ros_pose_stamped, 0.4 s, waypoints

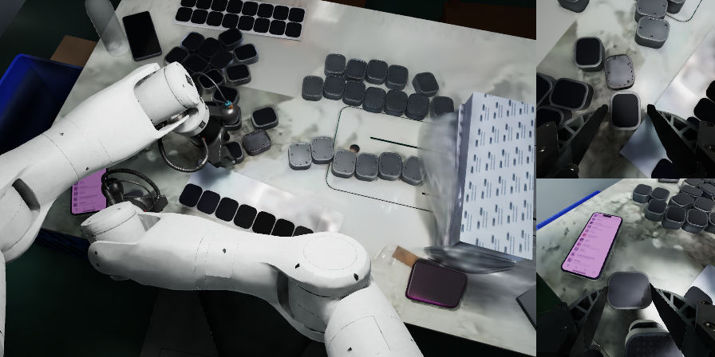R 363 293 34, 48 34 -81, 58 -82 0, 60. L 526 117 35, 16 -32 -93, -89 -45 0, 67. Camera 111 -39 835, 41 7 -91, 16 -99 0
right_pose: {position: {x: 0.3630, y: 0.2933, z: 0.0335}, orientation: {x: -0.907, y: -0.288, z: -0.293, w: 0.094}}
right_gripper: {position: 0.0605}
left_pose: {position: {x: 0.5256, y: 0.1167, z: 0.0351}, orientation: {x: 0.838, y: -0.514, z: 0.156, w: 0.095}}
left_gripper: {position: 0.0667}

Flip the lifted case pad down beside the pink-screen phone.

right_pose: {position: {x: 0.3631, y: 0.2938, z: 0.0280}, orientation: {x: -0.908, y: -0.284, z: -0.293, w: 0.100}}
right_gripper: {position: 0.0490}
left_pose: {position: {x: 0.5259, y: 0.1161, z: 0.0276}, orientation: {x: 0.837, y: -0.515, z: 0.158, w: 0.099}}
left_gripper: {position: 0.0673}
